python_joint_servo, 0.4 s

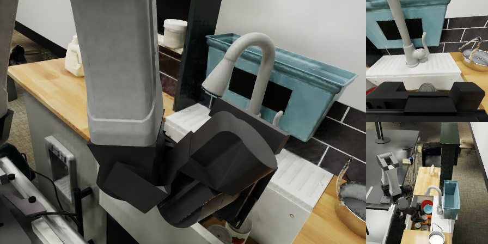R joints -53 108 26 49 -49 -22, 300 -202 126, 93 1 -36, -1 -100 -6, 38. Camera -26 -315 442, 69 50 -52, 65 -74 15
arm.servo_j([-0.921, 1.885, 0.462, 0.854, -0.850, -0.385])
arm.gripper.move(0.038)

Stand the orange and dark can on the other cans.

arm.servo_j([-0.926, 1.965, 0.513, 0.936, -0.854, -0.390])
arm.gripper.move(0.000)
